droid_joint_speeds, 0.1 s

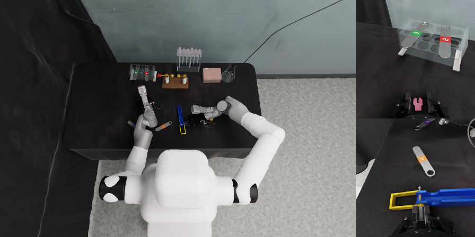R joints 77 37 -119 -69 61 -16 51, 387 -51 26, -19 80 -57, 98 17 -9, 11. L joints -13 2 15 -81 -20 23 38, 575 230 25, 82 31 -48, 35 -94 1, 29. Camera -6 10 1245, 33 -1 -94, 2 -100 1

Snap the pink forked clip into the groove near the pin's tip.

[0.00, 0.00, 0.00, 0.00, 0.00, 0.00, 0.00, 1.00, -0.02, 0.02, 0.05, 0.11, -0.04, -0.11, 0.00, 0.57]
